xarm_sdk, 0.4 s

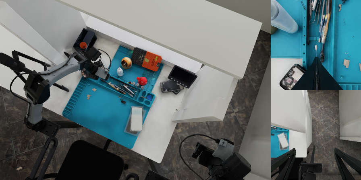R 275 -445 317, 46 1 -89, 0 -100 -1, 98. L 422 200 32, -1 -41 -91, -100 -3 2, 1. Camera 236 -111 1098, 18 8 -98, 42 -91 0
right.set_servo_cartesian([275.4, -445.0, 317.2, -179.2, -27.1, -0.1])
right.set_gripper_position(850)
left.set_servo_cartesian([421.9, 199.9, 32.5, 178.6, -24.3, -87.6])
left.set_gripper_position(9)

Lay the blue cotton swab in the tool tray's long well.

right.set_servo_cartesian([275.5, -445.0, 317.3, -179.2, -27.1, -0.1])
left.set_servo_cartesian([426.5, 198.0, 36.1, 179.1, -25.9, -87.8])
left.set_gripper_position(0)
